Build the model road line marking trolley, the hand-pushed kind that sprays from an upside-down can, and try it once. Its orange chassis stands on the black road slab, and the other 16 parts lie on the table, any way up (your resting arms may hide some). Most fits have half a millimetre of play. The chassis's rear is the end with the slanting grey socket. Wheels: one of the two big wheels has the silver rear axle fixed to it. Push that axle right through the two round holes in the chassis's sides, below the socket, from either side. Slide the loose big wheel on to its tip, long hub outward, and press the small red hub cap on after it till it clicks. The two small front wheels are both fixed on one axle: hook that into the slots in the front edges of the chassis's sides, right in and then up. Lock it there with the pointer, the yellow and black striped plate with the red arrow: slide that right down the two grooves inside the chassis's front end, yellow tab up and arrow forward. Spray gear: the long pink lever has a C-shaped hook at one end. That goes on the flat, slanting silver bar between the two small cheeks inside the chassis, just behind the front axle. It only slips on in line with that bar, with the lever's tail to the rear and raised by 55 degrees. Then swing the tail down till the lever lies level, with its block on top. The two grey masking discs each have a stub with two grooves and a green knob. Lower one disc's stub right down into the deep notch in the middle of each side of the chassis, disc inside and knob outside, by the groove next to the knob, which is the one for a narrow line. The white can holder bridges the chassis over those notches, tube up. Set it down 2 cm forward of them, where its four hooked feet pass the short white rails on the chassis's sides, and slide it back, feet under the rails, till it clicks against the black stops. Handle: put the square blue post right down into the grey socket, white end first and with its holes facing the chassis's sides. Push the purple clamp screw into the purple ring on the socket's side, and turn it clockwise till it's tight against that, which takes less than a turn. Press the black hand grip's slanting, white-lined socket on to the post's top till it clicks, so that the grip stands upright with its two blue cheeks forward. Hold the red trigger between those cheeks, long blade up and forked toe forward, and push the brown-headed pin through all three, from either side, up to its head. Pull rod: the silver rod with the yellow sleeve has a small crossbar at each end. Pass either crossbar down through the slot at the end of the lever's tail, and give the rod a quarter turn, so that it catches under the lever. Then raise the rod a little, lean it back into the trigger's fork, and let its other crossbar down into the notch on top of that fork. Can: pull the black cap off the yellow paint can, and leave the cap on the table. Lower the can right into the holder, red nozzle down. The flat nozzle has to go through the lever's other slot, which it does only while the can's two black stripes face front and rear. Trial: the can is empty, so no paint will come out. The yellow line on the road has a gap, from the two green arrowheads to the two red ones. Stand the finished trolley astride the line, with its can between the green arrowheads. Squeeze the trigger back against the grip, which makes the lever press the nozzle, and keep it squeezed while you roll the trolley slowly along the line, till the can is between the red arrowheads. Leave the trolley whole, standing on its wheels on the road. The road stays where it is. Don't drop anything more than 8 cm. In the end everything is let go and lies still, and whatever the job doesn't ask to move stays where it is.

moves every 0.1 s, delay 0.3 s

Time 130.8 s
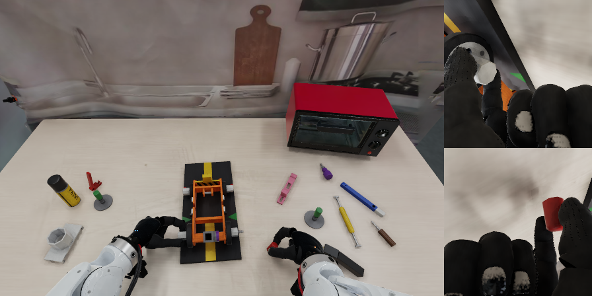C547 R531666312417546530448452430015e608590237 L468665319587549494493525597017e408610212

R495496509492509514490
R496497509491509514490
R496497509491509514490
R496496510492510514490e496507495
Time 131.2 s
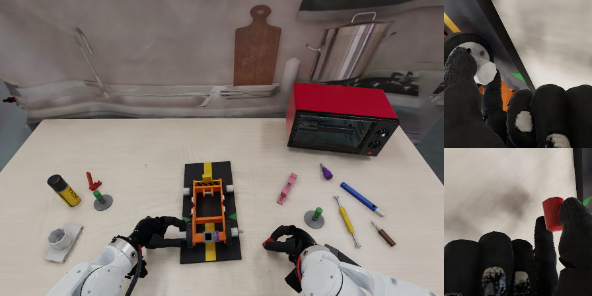C547 R528666315413533536452432445015e607592237 L468665319587549494493525597017e408610212

R496497508491510514490e495508495
R496497508491509514490
R497497509491509513490
R496497509491509513490
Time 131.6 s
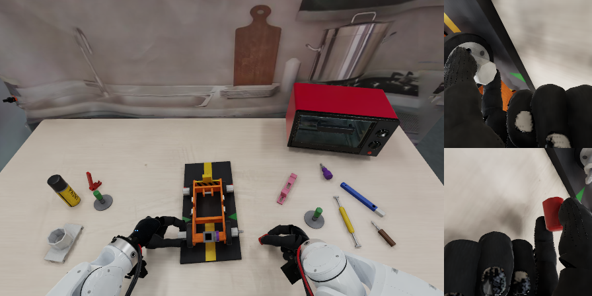C547 R526665317413521544461416462015e606594236 L468665319587549494493525597017e408610212

R496498508491509514490
R496498508491510514490
R496499508491510513490
R494498507492509513490
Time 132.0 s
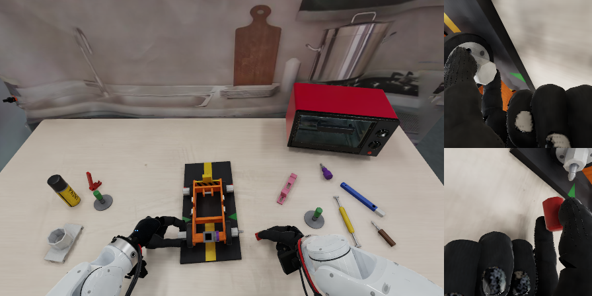C547 R524665320416511553476405480015e604596236 L468665319587549494493525597017e408610212

R495500505495506509490
R495501503497504505490
R494501502497503504490
R494501502498503504490
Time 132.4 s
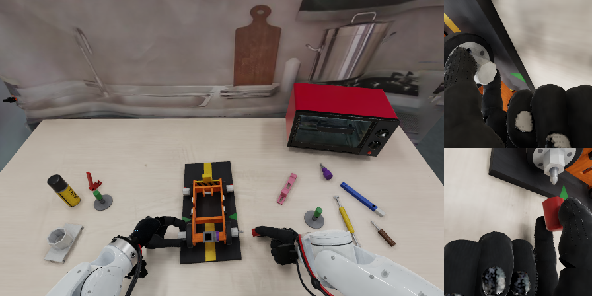C547 R522665322422503563492400495015e602599235 L468665319587549494493525597017e408610212

R495501502498503503490
R497500501
hold
R501499501
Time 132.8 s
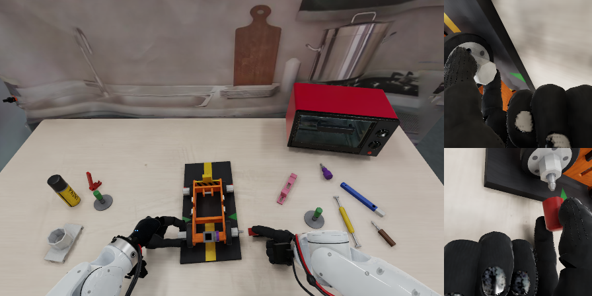C547 R520666322425501566498400499015e600601235 L468665319587549494493525597017e408610212

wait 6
R501500501500502501490
R502500501500504503490
R498500500500503502490
R494500499
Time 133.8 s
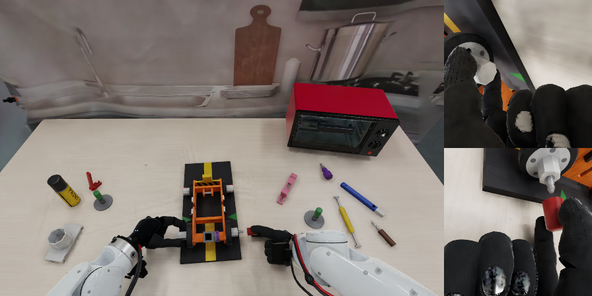C547 R519666323426500567500400500015e599602235 L468665319587549494493525597017e408610212

R492499500
R492500500
R492500499
R492500499
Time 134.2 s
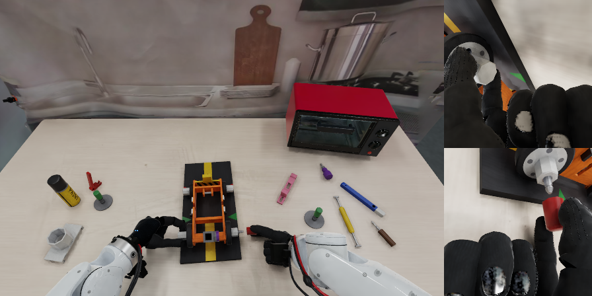C547 R519666323428499569501400500015e598603234 L468665319587549494493525597017e408610212

R495500500
R497500500
hold
hold
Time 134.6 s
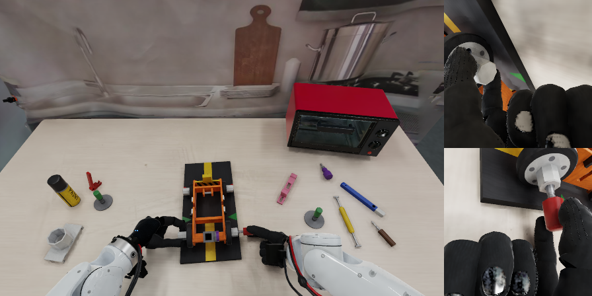C547 R516666322428499569501400500015e597604234 L468665319587549494493525597017e408610212

hold
R496500500
R493500500
R492500500
R491500499
R495500499
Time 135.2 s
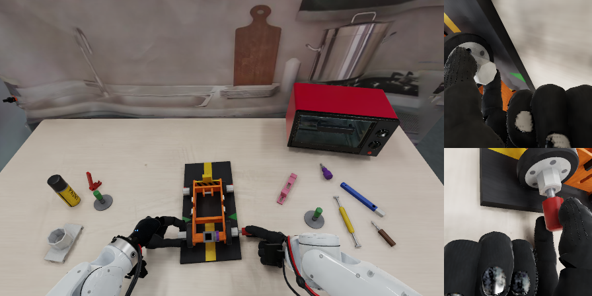C547 R515666323428499570501400500014e597604234 L468665319587549494493525597017e408610212

R494500499
R493500499
R494500499
R495500498
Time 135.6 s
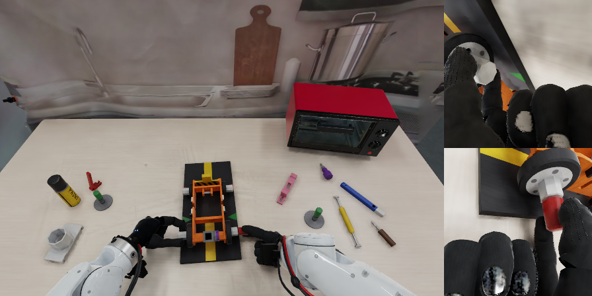C547 R513666323428499570501400500014e595605235 L468665319587549494493525597017e408610212

R495501497
R496501498
R496500498
R496500497
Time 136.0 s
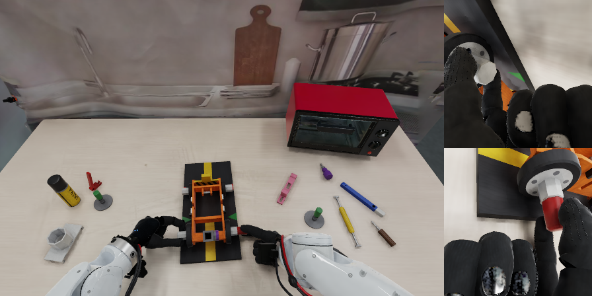C547 R512666323428499570501400500014e594606235 L468665319587549494493525597017e408610212

R496501497
R496501497
R496500497
R496500497
R496501497
R496501497
R496500497
R496500497
R499501497
R501501497
R500500497
R500500498
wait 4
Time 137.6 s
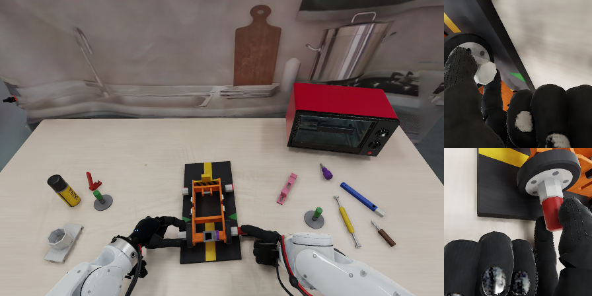C547 R512666323428499570501400500014e595606235 L468665319587549494493525597017e408610212

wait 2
R499501499500501500521
R499501499500501500521
R499500500500500500513
R502500502
R502500502
R502500502
R502500501
